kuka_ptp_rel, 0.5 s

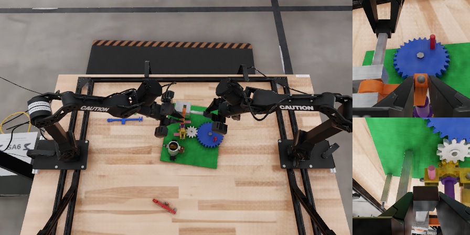R joints -20 84 52 -18 -3 166, 132 -95 133, 19 62 -76, -98 15 -12, 19. L joints 21 96 53 10 22 21, 103 12 141, -7 -85 -52, -98 16 -12, 11. Camera -306 25 1042, 42 0 -91, 0 -100 -1

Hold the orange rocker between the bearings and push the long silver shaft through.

R: PTP_REL {A1 0.25, A2 2.01, A3 1.96, A4 0.04, A5 0.15, A6 0.18}
R: GRIP(3.4)
L: GRIP(0.0)
